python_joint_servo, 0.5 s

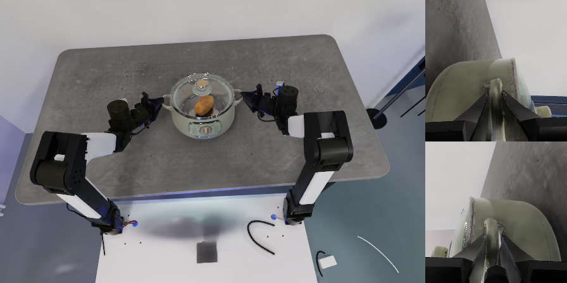R joints 2 100 43 40 -45 74, 429 -167 125, 65 71 -25, -14 -20 -97, 12. L joints -11 96 37 44 28 -77, 416 137 130, 74 -62 -25, 14 -22 97, 12. Camera -148 -31 867, 46 -1 -89, -5 -100 -1
right.servo_j([0.028, 1.747, 0.752, 0.700, -0.783, 1.300])
right.gripper.move(0.012)
left.servo_j([-0.189, 1.667, 0.646, 0.760, 0.491, -1.352])
left.gripper.move(0.012)

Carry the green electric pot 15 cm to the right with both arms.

right.servo_j([-0.190, 1.791, 0.769, 0.792, -1.006, 1.224])
right.gripper.move(0.000)
left.servo_j([-0.395, 1.782, 0.708, 0.918, 0.314, -1.366])
left.gripper.move(0.000)
